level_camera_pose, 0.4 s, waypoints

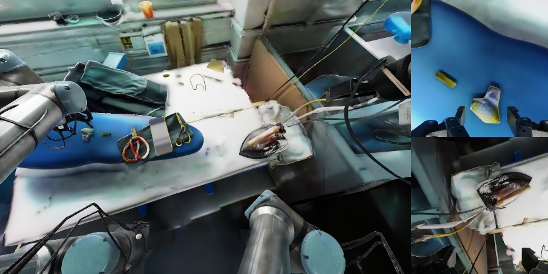R 368 348 303, -1 89 45, -100 0 -1, 87. L -498 577 346, 0 100 -1, -87 0 -50, 61. Camera 751, -1 88 47, 100 1 0
R592587326499589545400500499087 L375644337500600499413500450061

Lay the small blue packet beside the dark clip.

L370623336500600500413500451061
